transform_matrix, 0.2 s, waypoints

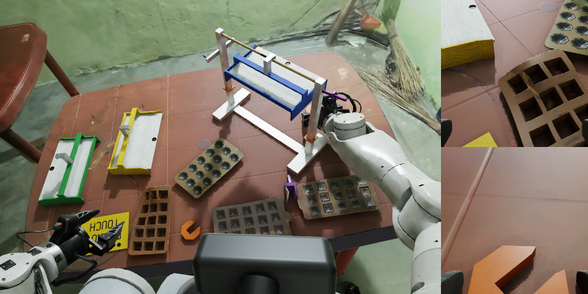R 694 -151 9, 80 25 -55, 30 -95 0, 71. L 248 415 125, 75 -29 -59, -36 -93 1, 82. Camera -4 -11 851, 54 17 -82, 9 -99 -14
right matrix: 0.521 0.299 0.799 0.694 0.161 -0.954 0.252 -0.151 0.838 -0.003 -0.546 0.009; gripper: 0.071
left matrix: 0.555 -0.355 0.752 0.248 -0.205 -0.935 -0.290 0.415 0.806 0.007 -0.591 0.125; gripper: 0.082

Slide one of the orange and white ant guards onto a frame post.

right matrix: 0.521 0.299 0.800 0.694 0.161 -0.954 0.252 -0.151 0.838 -0.003 -0.545 0.009; gripper: 0.032
